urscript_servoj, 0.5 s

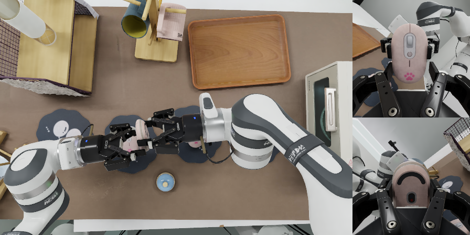R joints -16 12 46 -125 101 114 -99, 433 79 246, -11 99 0, 76 8 -64, 60. L joints -19 -8 -2 -151 -111 101 105, 411 73 224, 15 -99 4, -76 -9 65, 70. Camera 434 -8 851, 7 -1 -100, 0 -100 1
servoj([-0.2731, 0.2160, 0.8066, -2.1804, 1.7712, 1.9977, -1.7197]) # right
rq_move(80) # right
servoj([-0.3328, -0.1410, -0.0401, -2.6419, -1.9396, 1.7676, 1.8406]) # left
rq_move(51) # left

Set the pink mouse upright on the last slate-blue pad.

servoj([-0.2737, 0.2159, 0.8070, -2.1805, 1.7714, 1.9950, -1.7197]) # right
rq_move(0) # right
servoj([-0.3344, -0.1438, -0.0391, -2.6472, -1.9482, 1.7666, 1.8517]) # left
rq_move(200) # left
